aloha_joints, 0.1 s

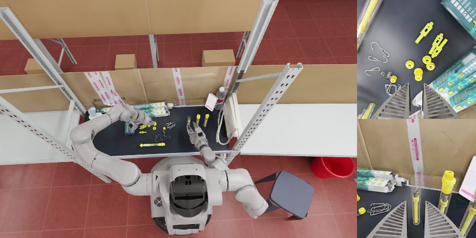R joints -97 -31 -24 -132 24 -27 -25, 484 -78 102, 88 24 -42, 26 -97 0, 33. L joints -25 65 120 -106 105 -37 10, 535 195 84, 28 -35 -89, 77 64 -1, 25. Camera -173 45 1453, 46 -2 -89, -5 -100 0
[-0.430, 1.129, 2.097, -1.843, 1.829, -0.646, 0.175, 0.21, -1.685, -0.542, -0.411, -2.304, 0.424, -0.471, -0.432, 0.28]

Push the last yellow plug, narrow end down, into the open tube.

[-0.428, 1.098, 2.096, -1.815, 1.816, -0.674, 0.168, 0.23, -1.685, -0.542, -0.410, -2.304, 0.424, -0.471, -0.432, 0.29]
